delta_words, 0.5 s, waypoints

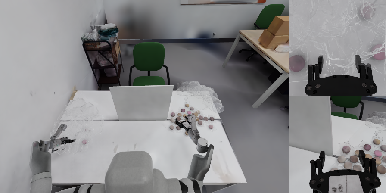R 265 897 551, -28 28 92, 96 -2 29, 70. L -632 1067 474, 10 83 55, 98 1 -19, 66. Camera 1124, -1 75 66, 100 2 0

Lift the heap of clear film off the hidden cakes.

L down 12 near 2 tipnear 1 close 22
